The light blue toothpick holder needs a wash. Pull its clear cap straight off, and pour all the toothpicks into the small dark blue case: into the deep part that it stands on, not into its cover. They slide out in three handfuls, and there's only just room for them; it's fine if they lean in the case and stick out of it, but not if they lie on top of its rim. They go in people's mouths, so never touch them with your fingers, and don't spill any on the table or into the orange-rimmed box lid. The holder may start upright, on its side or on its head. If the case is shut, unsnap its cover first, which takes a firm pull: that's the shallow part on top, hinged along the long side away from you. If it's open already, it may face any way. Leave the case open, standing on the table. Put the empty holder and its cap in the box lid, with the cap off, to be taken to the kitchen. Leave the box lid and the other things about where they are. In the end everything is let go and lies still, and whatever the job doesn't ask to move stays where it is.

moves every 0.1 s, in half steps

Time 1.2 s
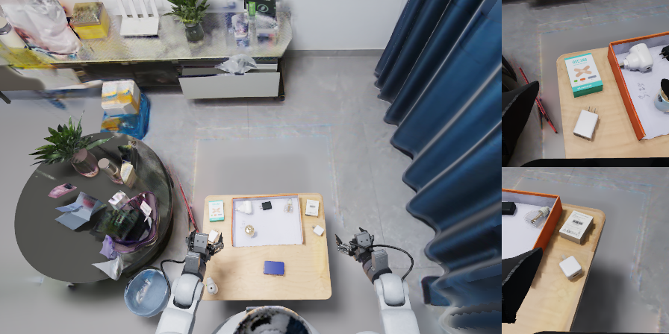C564 R582831347476557578596504527099e599769199 L450831347513556582599501483099e421781200

R486512491502490501468 L524512486492500501500
R471526482502478501468 L550524474480498502500
R470540473500476500476 L567524472479498501500
R470540473500476500493 L564518475480498502500e515518525
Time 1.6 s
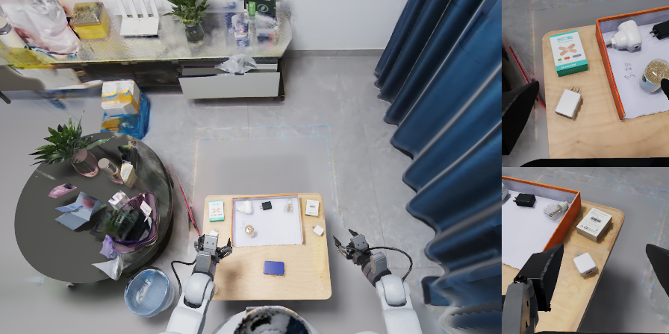C564 R576835344464555575591504541068e602768201 L459836341511567573599501485099e424783203

R469540472500476500500 L562524471479498501500e412500576
R471536476500476500500 L563522474480500502500
R468536476500476503500 L557526471479502506500
R469536478502476501500 L567528469477502502500e450502609
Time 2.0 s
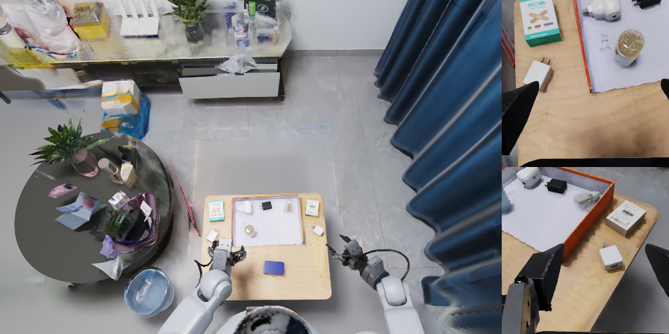C564 R570840339452554569584505554067e606766203 L470841336509577564599499487099e410783217

R471538476500476500500 L558526473479500504500e476506599
R469536478500476500500 L556524476481500505500
R469534478502474501500 L561528472479500504500
R469536478502474501500 L560528471477498502500e527518571
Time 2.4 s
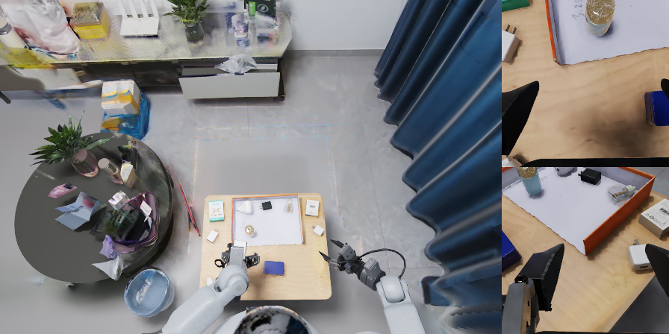C564 R562847334438552559571504571067e609767209 L483847328507587548599499488099e411786235

R472538477502476501500 L557528471479498504500e532516568
R469536478502476501500 L557528474479500504500
R471536476500476500500 L560530471479500504500
R471534479500476500500 L557530471479498504500
